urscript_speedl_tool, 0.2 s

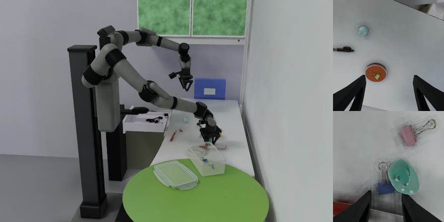R 237 808 1696, 2 98 19, 94 -9 34, 38. L 123 619 2125, 1 100 0, -24 0 97, 60. Camera 815, 0 34 94, 100 0 0

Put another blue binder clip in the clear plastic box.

speedl(in_tool([0.014, -0.004, 0.000, 0.00, 0.00, 0.00]), a=5) # right
rq_move(144) # right
speedl(in_tool([0.000, 0.000, 0.000, 0.00, 0.00, 0.00]), a=5) # left
rq_move(84) # left
